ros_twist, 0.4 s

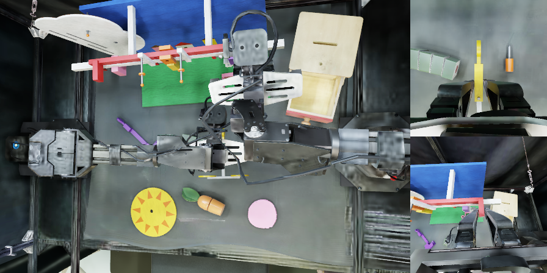R 174 -172 320, 76 4 -65, 5 -100 0, 12. L -4 -70 72, 8 1 -100, 1 -100 0, 12. Camera 1 -209 875, 5 23 -97, 1 -97 -23

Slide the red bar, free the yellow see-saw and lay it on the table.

right_twist: {linear: {x: 0.000, y: 0.000, z: 0.000}, angular: {x: 0.00, y: 0.00, z: 0.00}}
right_gripper: {position: 0.000}
left_twist: {linear: {x: 0.000, y: 0.008, z: -0.063}, angular: {x: 0.03, y: 0.01, z: 0.00}}
left_gripper: {position: 0.000}
